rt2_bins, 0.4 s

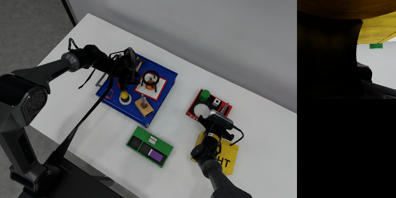R 526 -128 92, 91 -5 -42, 6 100 0, 4. L 468 236 159, 38 -55 -75, 81 58 -1, 26. Camera 167 1 835, 34 20 -92, 52 -86 0

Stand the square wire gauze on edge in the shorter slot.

0 131 128 126 129 139 128 255 128 128 128 128 128 128 189
